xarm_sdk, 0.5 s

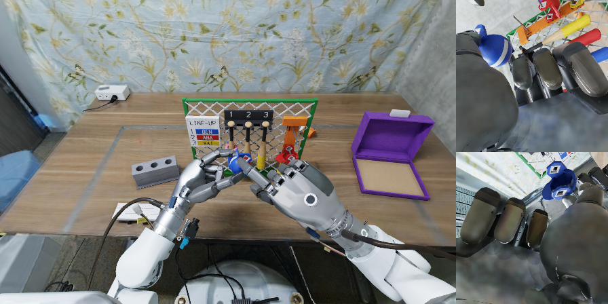R 315 -21 257, 82 49 -31, -15 -33 -93, 63, tips -62 -124 237, -61 -202 238, -22 -139 139, -2 -145 134, 13 -153 126. L 348 6 236, 4 -99 16, 99 2 -15, 43, tips -55 144 219, -57 203 220, -21 151 135, -3 156 125, 14 163 110. Camera 24 20 630, 69 2 -73, 1 -100 -2
right.set_servo_cartesian([315.4, -21.0, 257.3, -108.2, -11.6, -55.3])
right.set_gripper_position(572)
right.move_thumb(-61.6, -124.0, 236.8)
right.move_index(-61.1, -202.4, 238.2)
right.move_middle(-21.5, -139.3, 139.3)
right.move_ring(-2.1, -144.9, 133.6)
right.move_little(12.8, -153.1, 126.4)
left.set_servo_cartesian([348.5, 6.2, 236.3, -43.5, 77.5, -131.8])
left.set_gripper_position(388)
left.move_thumb(-55.2, 144.4, 218.9)
left.move_index(-57.3, 202.7, 220.3)
left.move_middle(-20.7, 150.5, 135.4)
left.move_ring(-2.8, 155.9, 125.3)
left.move_little(14.4, 163.1, 109.8)

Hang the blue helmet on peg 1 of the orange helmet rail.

right.set_servo_cartesian([315.1, -20.8, 257.2, -108.1, -11.6, -55.3])
right.set_gripper_position(597)
right.move_thumb(-61.5, -124.2, 236.8)
right.move_index(-61.0, -202.2, 238.2)
left.set_servo_cartesian([347.9, 0.7, 238.4, -38.1, 76.3, -126.5])
left.set_gripper_position(0)
left.move_thumb(-55.3, 144.0, 218.9)
left.move_index(-57.1, 202.2, 220.2)
left.move_ring(-2.8, 156.0, 125.3)
